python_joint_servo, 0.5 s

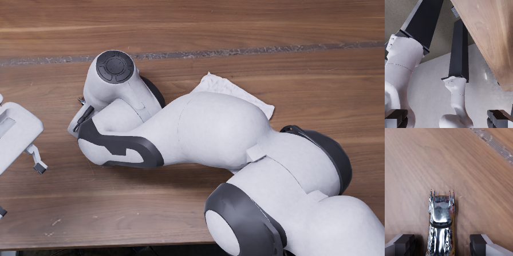R joints 28 63 12 -76 -10 157 31, 620 238 16, 21 27 -94, 81 -58 1, 54. L joints 11 -1 13 -129 -23 74 18, 331 305 299, -54 -66 -52, 80 -59 -9, 78. Camera 81 42 1048, 42 -2 -91, -5 -100 0
right.servo_j([0.486, 1.099, 0.215, -1.320, -0.168, 2.735, 0.535])
right.gripper.move(0.054)
left.servo_j([0.196, -0.013, 0.225, -2.253, -0.397, 1.292, 0.313])
left.gripper.move(0.078)

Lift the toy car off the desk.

right.servo_j([0.477, 1.102, 0.229, -1.324, -0.164, 2.760, 0.525])
right.gripper.move(0.032)
